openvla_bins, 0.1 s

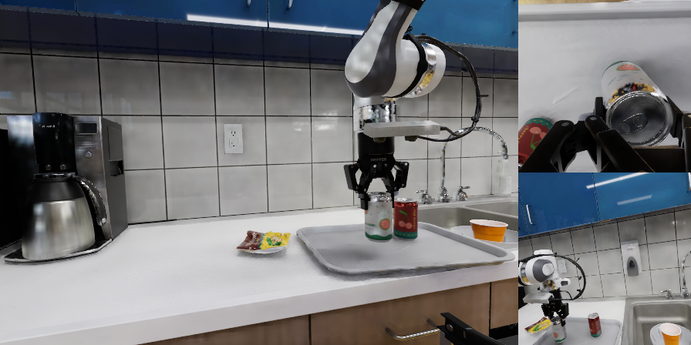R 267 74 569, 5 100 4, -100 6 -8, 58. Camera 234, -3 -100 -6

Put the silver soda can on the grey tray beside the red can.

139 129 129 127 128 128 54
